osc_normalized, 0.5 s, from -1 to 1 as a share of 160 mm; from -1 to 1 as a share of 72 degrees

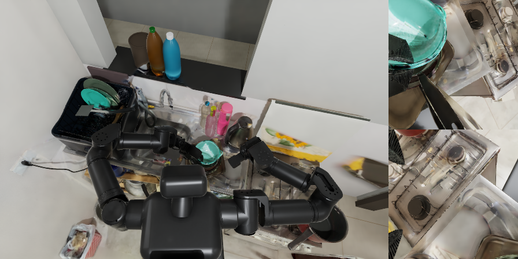R 295 -384 207, -3 -30 -95, 90 41 -15, 95. L 337 -91 151, -14 -53 -84, -79 57 -23, 7. Camera -113 -28 1323, 49 -2 -87, -1 -100 2

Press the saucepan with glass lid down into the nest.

[0.000, 0.000, 0.000, 0.000, 0.000, 0.000, -1.00, 0.001, 0.001, -0.141, 0.000, 0.000, 0.000, 1.00]
